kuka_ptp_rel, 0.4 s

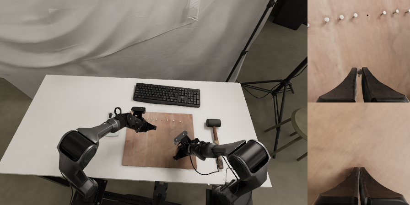R joints 43 97 -23 -12 -6 8, 227 -126 21, 35 29 -89, 65 -76 0, 0. L joints -24 99 -52 -38 26 13, 304 60 92, 26 -41 -87, -26 -90 35, 6. Camera -104 15 946, 56 2 -83, 5 -100 1

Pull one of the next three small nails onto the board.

R: PTP_REL {A1 0.14, A2 0.16, A3 -0.25, A4 1.12, A5 0.35, A6 -0.87}
L: PTP_REL {A1 5.71, A2 8.38, A3 -3.40, A4 -7.06, A5 10.85, A6 4.40}
L: GRIP(0.0)
